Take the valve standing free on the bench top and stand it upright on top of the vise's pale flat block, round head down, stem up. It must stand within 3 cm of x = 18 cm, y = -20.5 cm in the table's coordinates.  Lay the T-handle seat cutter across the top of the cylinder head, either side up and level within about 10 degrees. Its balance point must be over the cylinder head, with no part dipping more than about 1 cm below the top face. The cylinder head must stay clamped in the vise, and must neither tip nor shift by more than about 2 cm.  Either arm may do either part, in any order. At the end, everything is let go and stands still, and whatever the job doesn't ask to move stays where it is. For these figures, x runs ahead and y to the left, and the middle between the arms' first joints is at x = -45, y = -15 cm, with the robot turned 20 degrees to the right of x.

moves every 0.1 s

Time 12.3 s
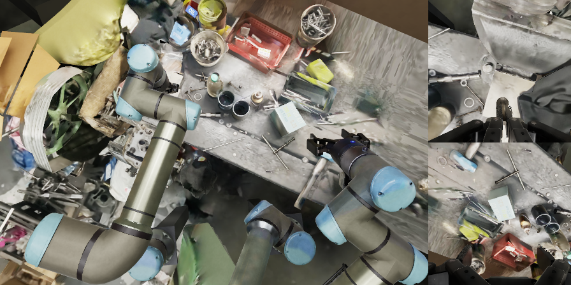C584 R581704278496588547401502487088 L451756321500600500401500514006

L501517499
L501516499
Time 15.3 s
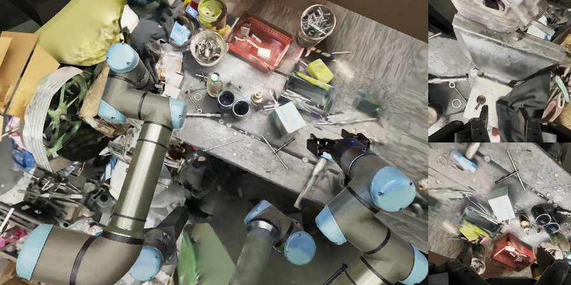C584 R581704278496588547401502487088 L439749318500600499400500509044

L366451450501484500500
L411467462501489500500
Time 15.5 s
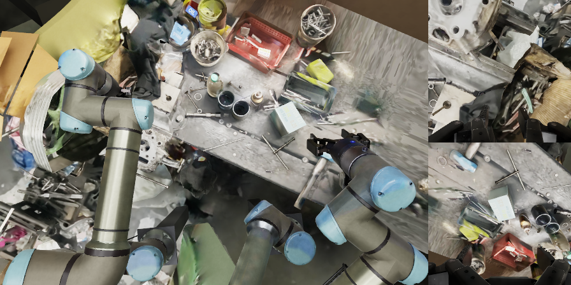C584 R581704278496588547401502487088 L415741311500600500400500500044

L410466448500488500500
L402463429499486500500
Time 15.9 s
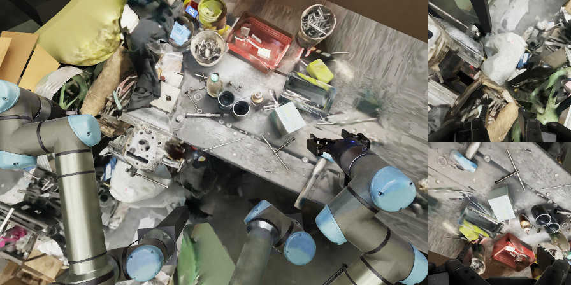C584 R581704278496588547401502487088 L381727287500600500402500483044

L433469421500488500500
L422462397500484500500
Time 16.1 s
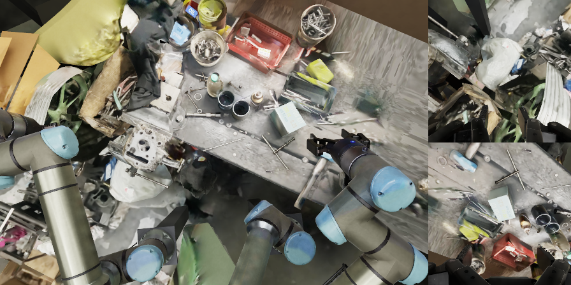C584 R581704278496588547401502487088 L366720270500600500404500473044

L449472418500488500500
L471482447500492500500
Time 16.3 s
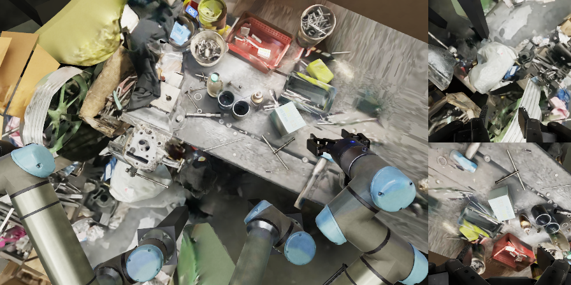C584 R581704278496588547401502487088 L357715256500600500406500466044

L489493476500497500500
L498499494
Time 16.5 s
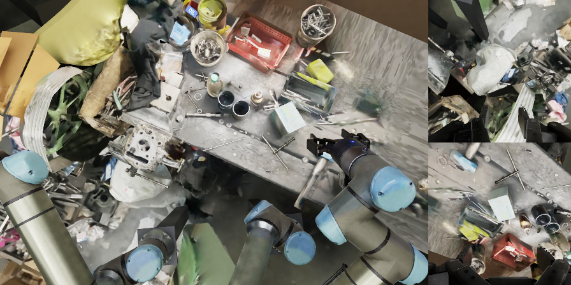C584 R581704278496588547401502487088 L355714252500600500406500465044

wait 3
R500502501
R501509503499503501500
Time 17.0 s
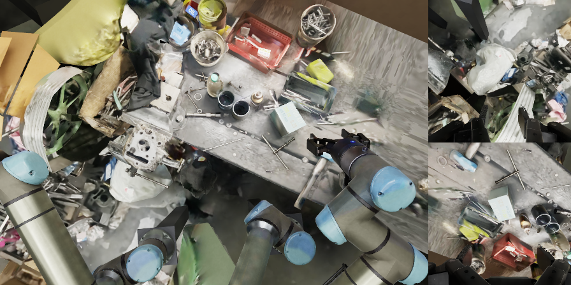C584 R581704278496588547401502488088 L355714252500600500406500465044

R503519506497506503500
R504530509495509505500
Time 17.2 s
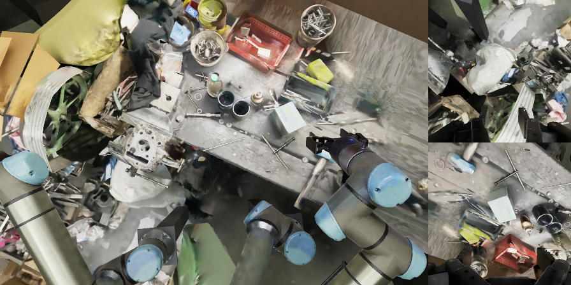C584 R581708279496589545400500492088 L355714252500600500406500465044

R504538511494511506500
R503547512493514506500
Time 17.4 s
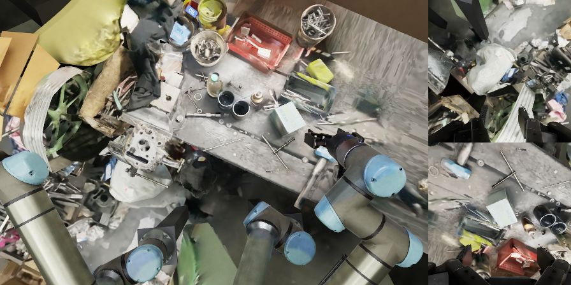C584 R582715281496591542400496499088 L355714252500600500406500465044

R502555512492516507500
R499561511491518507500
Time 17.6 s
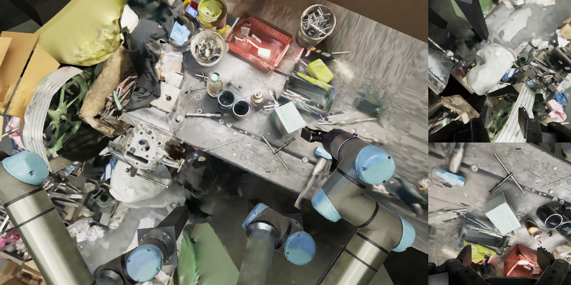C584 R582726284496593537401492510088 L355714252500600500406500465044

R496566509491519506500
R493569506490520505500
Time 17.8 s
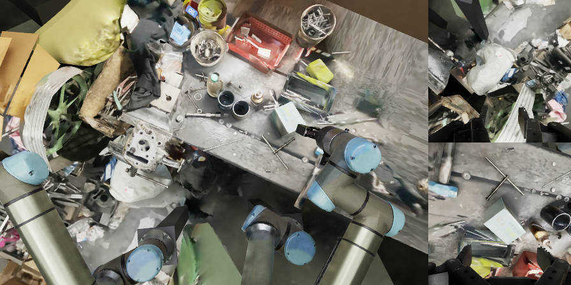C584 R581738285497595532403489523088 L355714252500600500406500465044

R491571502490521504500
R488571498490522504500
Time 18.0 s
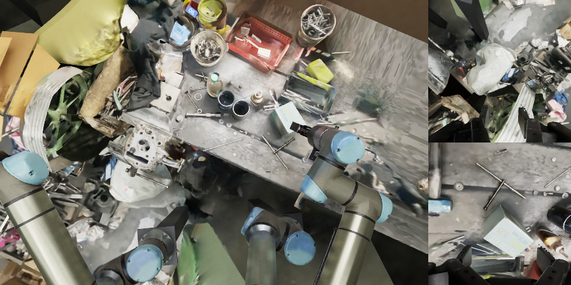C584 R580748286498596528406488533088 L355714252500600500406500465044

R486571493491522502500
R485568488492522501500
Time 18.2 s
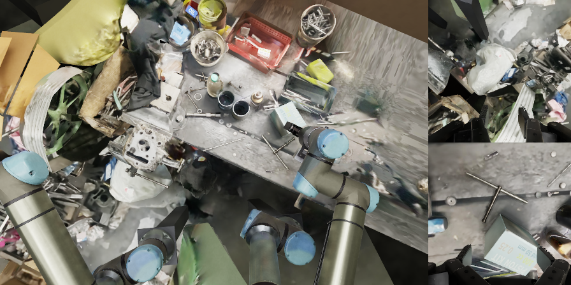C584 R577764284500598521414490550088 L355714252500600500406500465044

R484564484493521500500
R484558481493519499500
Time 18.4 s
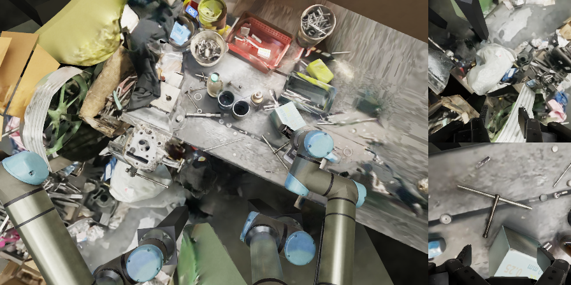C584 R574775281503599516422492562088 L355714252500600500406500465044

R485552480494517499500
R487545480495516498500
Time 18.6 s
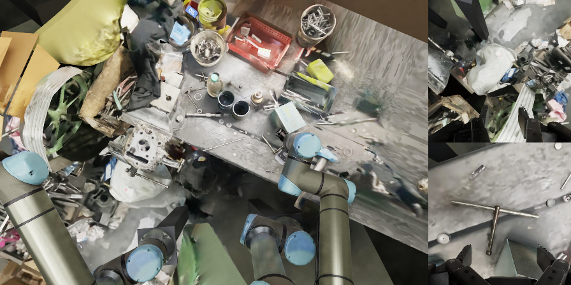C584 R572785277506599512429496570088 L355714252500600500406500465044

R489538481496514498500
R491530483497511498500
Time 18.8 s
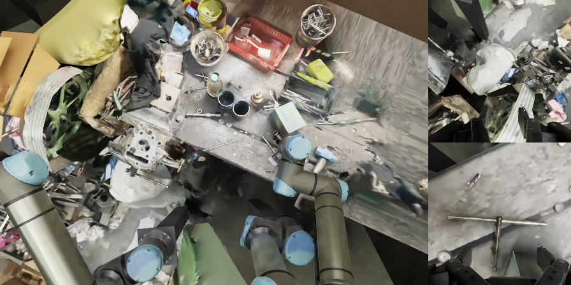C584 R570791274508599509435498576088 L355714252500600500406500465044

R494522486498508498500
R496513491499505499500
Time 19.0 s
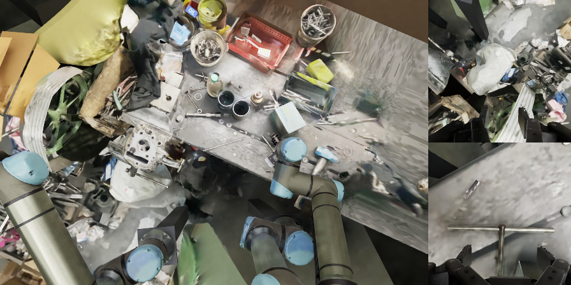C584 R569795272509599508439500579088 L355714252500600500406500465044

R498506496
R500501499
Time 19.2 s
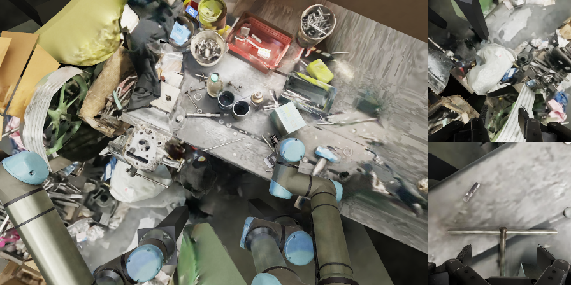C584 R568796271510599507440500580088 L355714252500600500406500465044

R500501499
hold
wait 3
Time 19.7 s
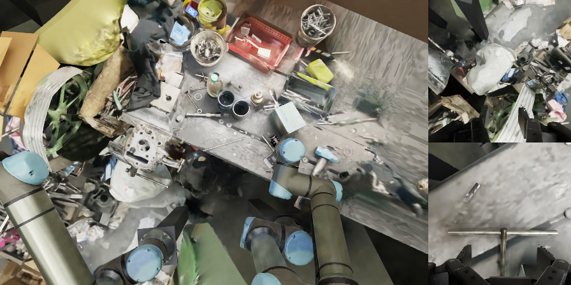C584 R568796271509599507440500580088 L355714252500600500406500465044

R502505502500500500460
R504510504500500500460
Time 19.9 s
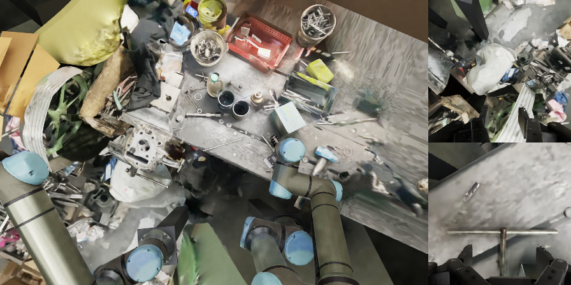C584 R569797271510599507440500580077 L355714252500600500406500465044

R505515504500500500460
R505515503500500500475
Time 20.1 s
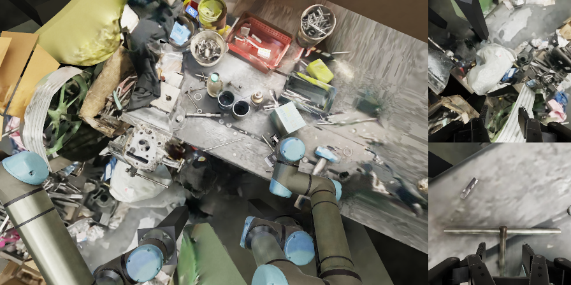C584 R570800272510599507440500580049 L355714252500600500406500465044

R505515503500500500491
R504513503
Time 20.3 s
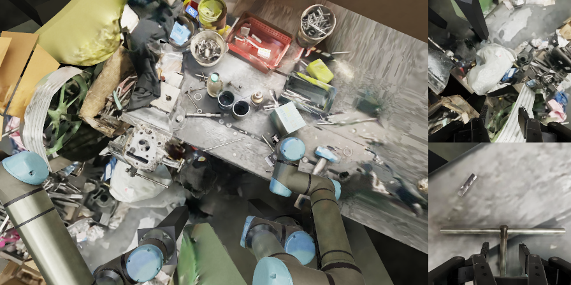C584 R570802273510599507440500580044 L355714252500600500406500465044

R503511502
R502509501500500500488
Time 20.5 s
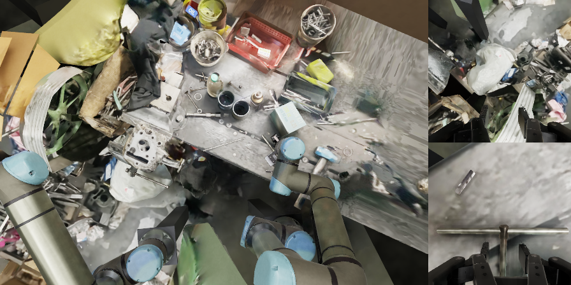C584 R571804273510599508440500580043 L355714252500600500406500465044

R501508500500500500488
R500506500499500500482
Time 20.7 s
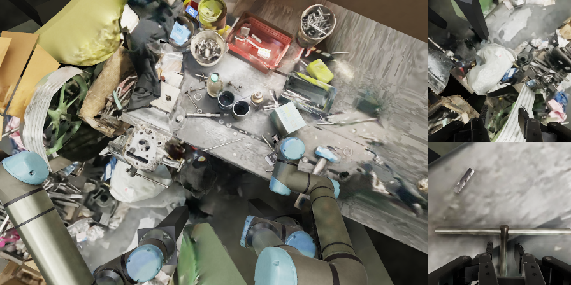C584 R571805273510599508440500580032 L355714252500600500406500465044

R500505500499500500492
R500503500500500500469
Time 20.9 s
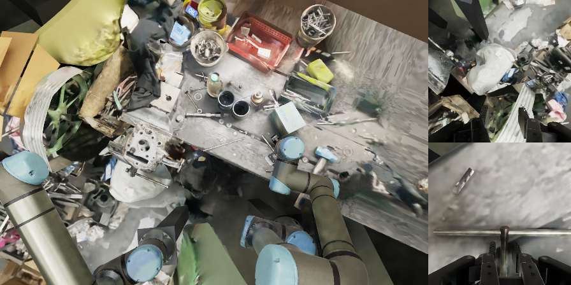C584 R571806273510599507440500580024 L355714252500600500406500465044

R500501500500500500475
R500501499500500500476
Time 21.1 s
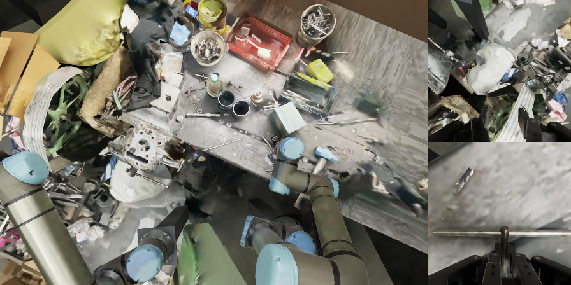C584 R571806273510599507440500580011 L355714252500600500406500465044

R500500500500500500488
R500500500500500500490
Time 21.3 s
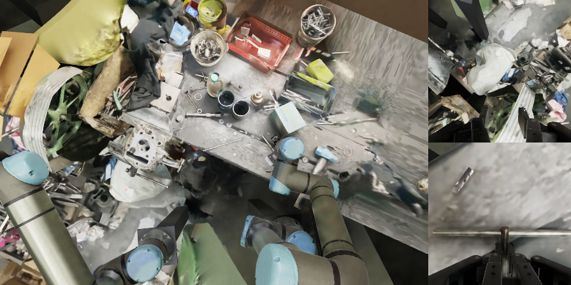C584 R571806273510599507440500580010 L355714252500600500406500465044

R500500500500500500490
R500500500500500500490
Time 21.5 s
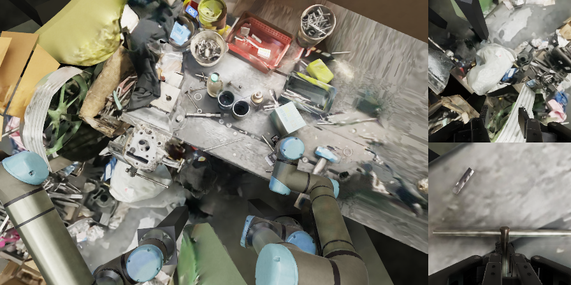C584 R571806273510599507440500580010 L355714252500600500406500465044

hold
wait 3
R500494500
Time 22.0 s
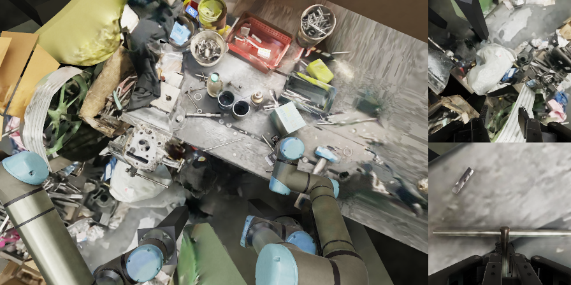C584 R571806273510599507440500580010 L355714252500600500406500465044

R500488500
R500483500
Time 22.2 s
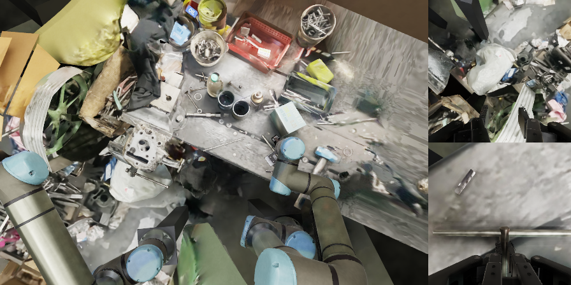C584 R571804273510599507440500580010 L355714252500600500406500465044

R500483501
R500483501
